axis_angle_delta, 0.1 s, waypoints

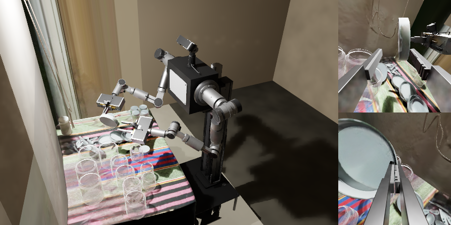R 623 -130 287, 67 67 -31, 71 -71 -1, 2. L 536 -15 278, 71 -70 -3, -65 -67 36, 45. Base. Head 0 52. Camera 900 1368 1335, -36 -74 -56, -90 44 0

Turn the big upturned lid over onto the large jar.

right position: 0.0 0.0 0.0; gripper: 0.0
left position: -0.6 -1.6 1.1; rotation: -0.96 0.14 -0.23 2.4; gripper: 4.3
base: 0.0 0.0 0.0
head: 0.0 -0.2
